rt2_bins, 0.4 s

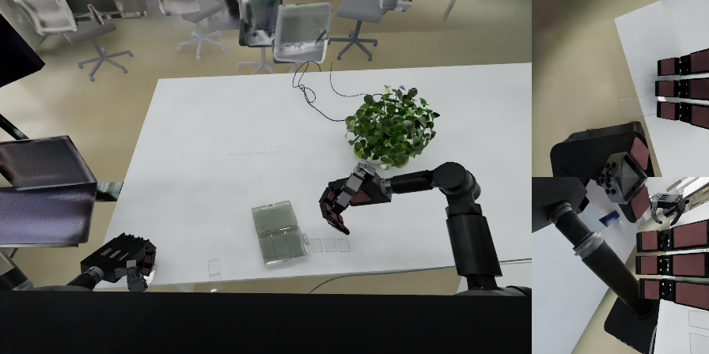R 439 -173 258, -6 99 13, -25 11 -96, 30, tips -24 93 159, -36 120 149, -40 142 127, -37 163 103. L 303 428 70, 0 -78 -63, -52 -54 66, 62, tips -25 -97 158, -18 -158 170, -25 -180 146, -25 -201 120. Base. Camera 110 -2 933, 57 3 -82, 1 -100 -2

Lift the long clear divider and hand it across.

0 128 128 128 128 128 128 190 128 128 128 128 128 128 128 128 128 128 128 128 123 133 124 156 101 165 127 128 128 128 128 128 128 128 128 128 128 128 128 128 128 128
